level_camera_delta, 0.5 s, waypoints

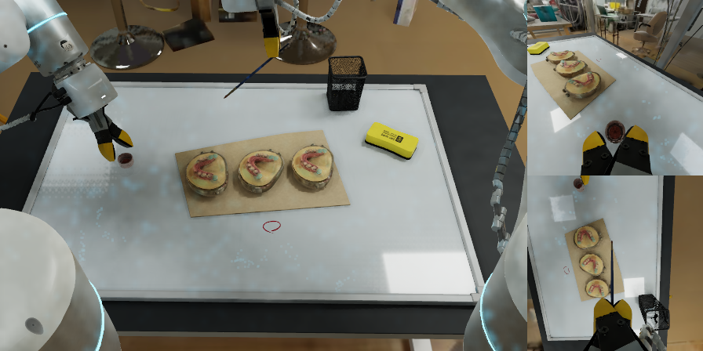R 21 590 796, 9 99 -9, 7 8 99, 3. L -287 764 692, 50 76 -41, -63 0 -78, 30. Camera 838, 0 77 64, 100 0 0

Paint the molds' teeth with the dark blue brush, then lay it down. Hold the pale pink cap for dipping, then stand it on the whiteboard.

R437533431506516490497 L500500500500500500470
